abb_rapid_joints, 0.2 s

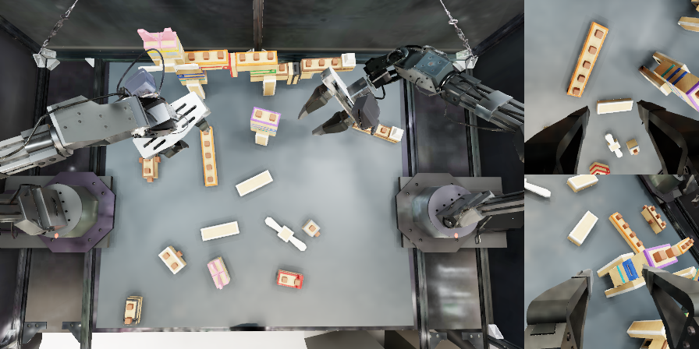R joints -56 5 28 65 71 -157, 193 -117 166, -45 75 -49, 52 67 54, 48. L joints 22 -7 16 7 70 -103, 156 132 192, 14 -18 -97, 56 -80 23, 49. Camera 0 0 850, 11 -2 -99, 0 -100 2
T_ROB_R: MoveAbsJ [-56.5,4.7,28.2,64.8,71.2,-157.3], vmax, fine, tool0;
T_ROB_R: g_MoveTo 48.1;
T_ROB_L: MoveAbsJ [22.4,-6.8,15.6,6.7,69.7,-102.7], vmax, fine, tool0;
T_ROB_L: g_MoveTo 48.5;

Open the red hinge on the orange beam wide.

T_ROB_R: g_MoveTo 48.9;
T_ROB_L: MoveAbsJ [21.7,-6.5,21.2,9.5,65.7,-94.9], vmax, fine, tool0;
T_ROB_L: g_MoveTo 49.6;
